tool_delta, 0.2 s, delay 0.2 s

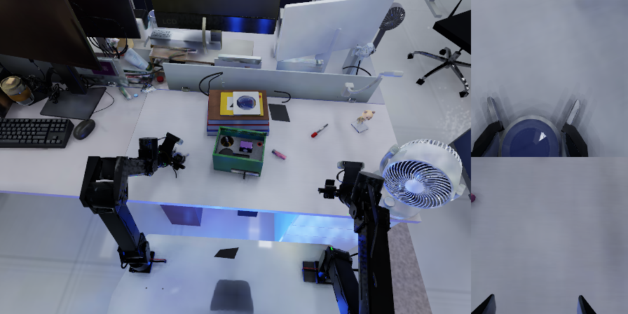R 360 773 369, 6 71 70, 100 0 -8, 54. L -223 916 562, 35 71 62, 87 1 -50, 43. Camera 932, 2 85 52, 100 -2 0

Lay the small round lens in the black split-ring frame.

R500500500500500500499 L500500500500500500515
